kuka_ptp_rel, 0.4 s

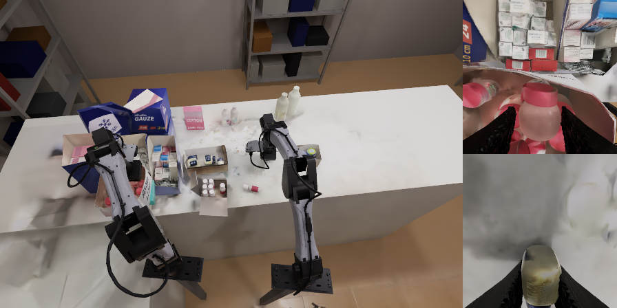R joints 15 140 122 -62 3 -76, 498 -105 23, 16 0 -99, 99 0 16, 28. L joints 36 84 83 -74 5 26, 250 395 199, 25 8 -97, 15 -99 -4, 49. Camera -150 14 967, 57 4 -82, 8 -100 1

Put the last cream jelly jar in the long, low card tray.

R: PTP_REL {A1 3.86, A2 -2.39, A3 10.18, A4 -6.66, A5 -4.80, A6 1.74}
R: GRIP(0.0)
L: PTP_REL {A1 0.16, A2 -5.52, A3 5.49, A4 -0.31, A5 0.33, A6 0.06}
L: GRIP(47.2)
